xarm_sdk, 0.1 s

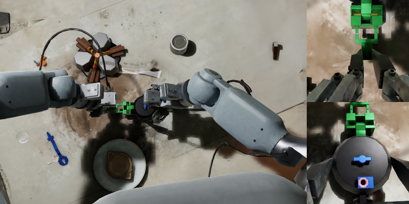R 346 16 32, 6 57 -82, 100 -10 1, 82. L 357 127 40, -4 -36 -93, -99 10 1, 14. Camera 117 19 1204, 20 -3 -98, -14 -99 0
right.set_servo_cartesian([345.6, 16.3, 31.5, 179.6, -35.2, 84.5])
right.set_gripper_position(685)
left.set_servo_cartesian([356.5, 126.8, 39.6, 179.5, -21.5, -95.6])
left.set_gripper_position(114)

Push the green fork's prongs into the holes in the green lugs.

right.set_servo_cartesian([345.6, 16.3, 31.5, 179.6, -35.3, 84.5])
right.set_gripper_position(341)
left.set_servo_cartesian([355.8, 117.8, 39.5, 179.4, -21.7, -95.7])
left.set_gripper_position(0)
